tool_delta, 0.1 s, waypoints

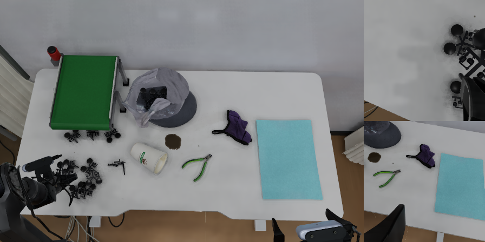R 281 761 48, -9 66 75, 98 -5 17, 125. L -416 1006 190, -19 92 36, 92 4 39, 4. Camera 1116, -1 93 37, 100 1 0

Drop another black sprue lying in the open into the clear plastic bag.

R500500500 L538546450492498517496
